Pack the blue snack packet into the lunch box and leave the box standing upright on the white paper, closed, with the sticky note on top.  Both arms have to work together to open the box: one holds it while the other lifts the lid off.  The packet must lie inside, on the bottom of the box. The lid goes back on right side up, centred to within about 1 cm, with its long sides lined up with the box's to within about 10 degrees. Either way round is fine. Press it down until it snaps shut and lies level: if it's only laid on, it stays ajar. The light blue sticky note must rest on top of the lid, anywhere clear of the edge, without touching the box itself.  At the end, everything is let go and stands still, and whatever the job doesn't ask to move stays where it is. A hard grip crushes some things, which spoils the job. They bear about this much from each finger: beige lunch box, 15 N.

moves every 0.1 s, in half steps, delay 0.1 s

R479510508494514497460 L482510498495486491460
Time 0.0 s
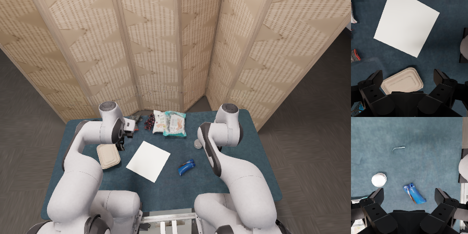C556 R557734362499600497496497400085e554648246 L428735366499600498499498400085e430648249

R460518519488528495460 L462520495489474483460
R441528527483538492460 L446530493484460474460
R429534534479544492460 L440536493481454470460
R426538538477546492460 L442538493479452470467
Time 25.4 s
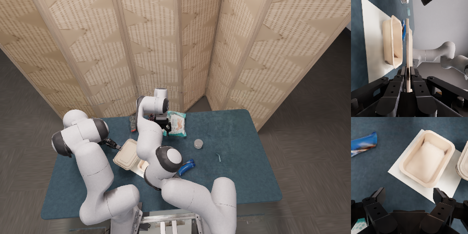C556 R476772395498587450401492490080e487688313 L410776375590519462517402491007e400673343

R550484456510464501500e498454432 L461518515497504492493
R554486459510466501500e502454434 L465514513497504494493
R543486464506474501500 L471514511497502494493
R539484465504478500500 L479514510
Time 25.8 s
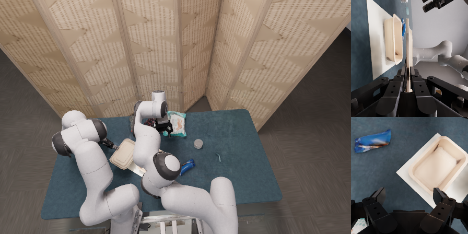C556 R480772391505590456404493473080e485685305 L405776376590516460515401493007e397678345

R539486469504480500500 L485514509
R539486471504480500500 L489514507
R539488469504478500500 L491512507
R537488469504478500500 L493510505
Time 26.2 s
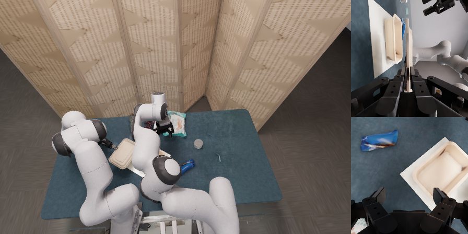C556 R483771389508591459407493465080e485683300 L403777376590515460514401493007e396680345

R537488469504478500500 L496508504
R533488473502484500500 L498504504
R528488476500488500500
R526488482500492500500
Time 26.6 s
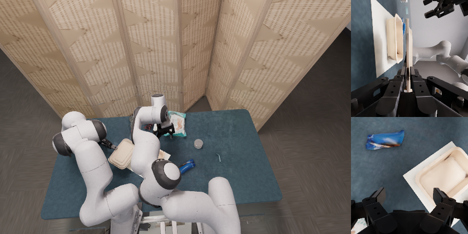C556 R485771387511592462410493458080e485682296 L402778376590514460513401494007e395682346

R524488484 L502496500
R523488486 L502496498
R521488486 L502498498
R515490487
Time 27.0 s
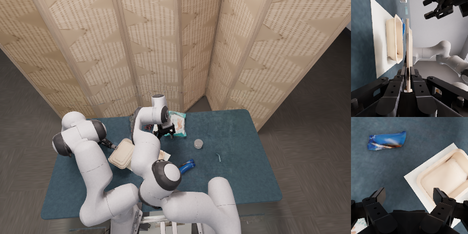C556 R486770386511592463410493456080e485681295 L402778377590514460512401494007e394682346

R509494491
R505498494
hold
hold
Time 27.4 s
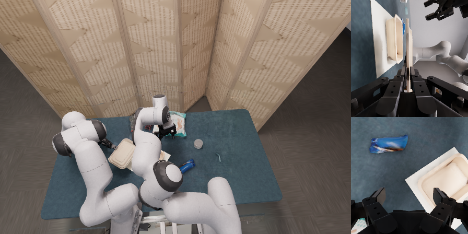C556 R488769385512592462411493455080e486679294 L402778377590514460512401494007e394682346

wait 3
R508504503e501500506
R530516501496498500500e509490517
R563532494490496503500e523474532
R596552483483492509500e546452552
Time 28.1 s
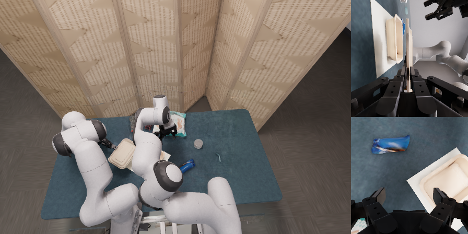C556 R490770385513592463411494454080e487678294 L402778377590514460512401494007e395682346

R621568469476488516500e570430571
R633576450472480524500e597410579
R627574427471470532500e625392580
R607566407472460542500e652380570
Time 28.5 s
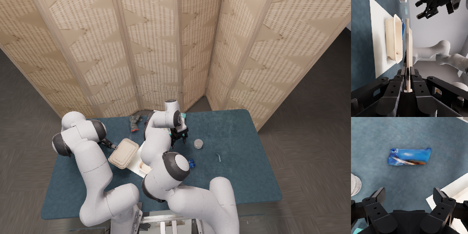C556 R511781380516588454416488447080e493672302 L403778377590514460512401494007e395682346

R578554393477448550500e678374552
R548536390485436559500e698372530
R521518395494426564500e715378503
R498496411506416569500e721388474
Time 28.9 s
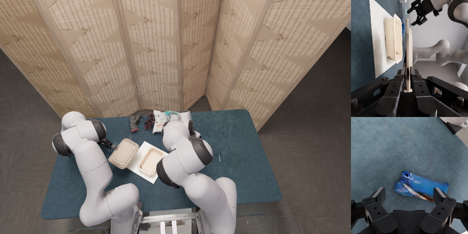C556 R528793366516583447440466428080e512658310 L403778376591514460512401494007e395682346

R482478430518412570500e722400444
R472460449530410567500e714416415
R469446465539410562500e699434391
R472436479545412554500e676452373
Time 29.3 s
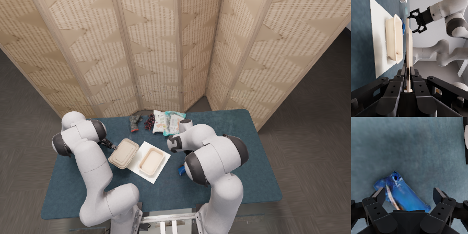C556 R526793356513591460493460408080e538646306 L403778377590514460513401494007e395682346

R475432488548418544500e651470365
R481434492547428534500e622484366
R488442495542440526500e595494378
R498452498535454517500e569500398
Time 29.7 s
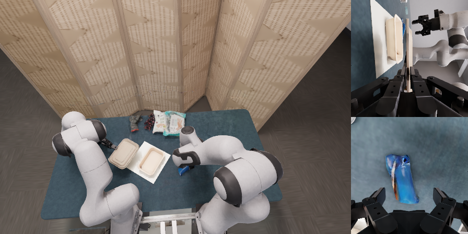C556 R521785354505599486542485410080e558640290 L403778377590514460513401494007e395682346

R506466501525472510500e545504424
R510478503516488505500e524504452
R514488505508498503500
R513494507
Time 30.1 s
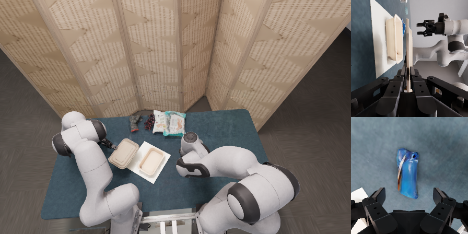C556 R519780353500600499558499418080e565641280 L403778377590514460513401494007e395682346

R515496511
R515498511
R513498509
R507498507
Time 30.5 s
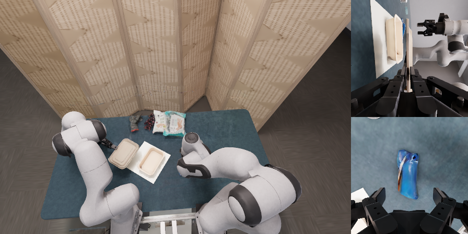C556 R520780354500600500557500418080e566641278 L403778377590514460513401494007e395682346

R504500504
hold
hold
hold
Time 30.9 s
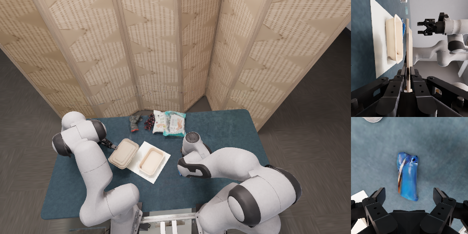C556 R521780354500600500557500418080e565641278 L403778377590514460513401494007e395682346

R498530502
R498560504500498500500
R498566502
R502584500
R500586502494498497500
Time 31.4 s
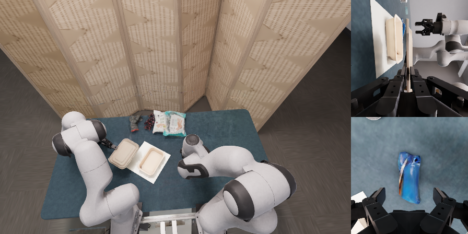C556 R521785355499600502558502418080e562640283 L403778377590514460513401494007e395682346

R498576502
R498572502
R497562506
R499554508
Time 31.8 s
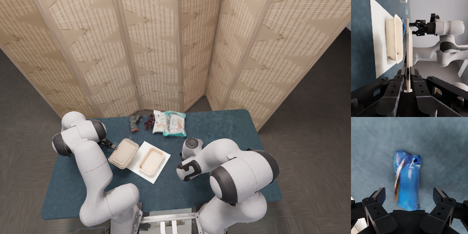C556 R521794354499600501559501419080e553641293 L403778377590514460513401494007e395682346

R499548510
R499542510
R499538510
R497532510
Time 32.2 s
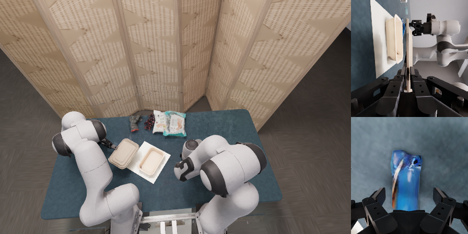C556 R521800354499600500558501419080e547642300 L403778377590514460513401494007e395682346

R495530508
R495530506
R495528506
R497524506
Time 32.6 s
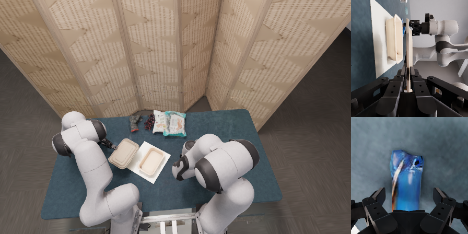C556 R521802354499600500559501419080e542644303 L403778377590514460513401494007e395682346

R501518508
R501514508
R501512508
R501510508
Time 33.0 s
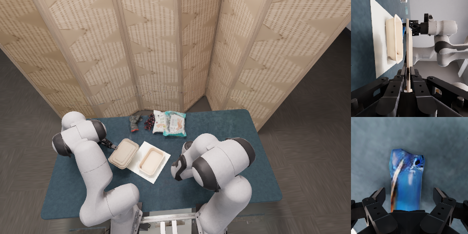C556 R521804354500600500559500419080e540644304 L403778377590514460513401494007e395682346

R499510506
R499510506
R500508504
R500504502
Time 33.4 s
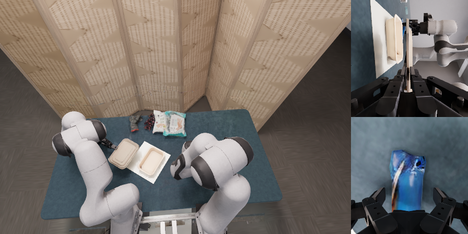C556 R521805355500600500558500419080e539645305 L403778377590514460513401494007e395682346

hold
hold
hold
hold
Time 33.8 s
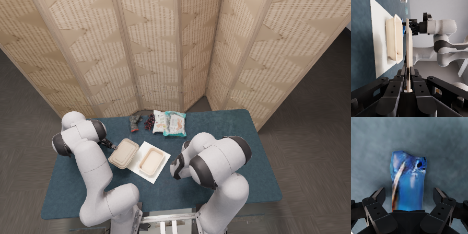C556 R521805355500600500558499419080e538645306 L403778377590514460513401494007e395682346

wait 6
R498498498500500500460
R500498498500500500460
R500498498500500500460
R500498498500500500460
